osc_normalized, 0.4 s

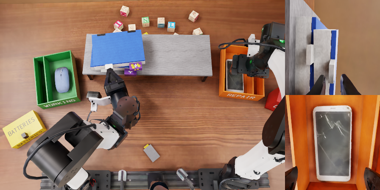R 373 -332 92, 20 3 -98, -14 -99 -6, 77. L 349 142 153, 94 33 -8, 7 3 100, 20. Camera 24 27 902, 31 1 -95, -2 -100 -2

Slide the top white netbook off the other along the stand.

[0.000, 0.000, 0.000, 0.000, 0.000, 0.000, -0.62, 0.067, 0.023, -0.010, 0.005, 0.001, -0.001, 0.59]
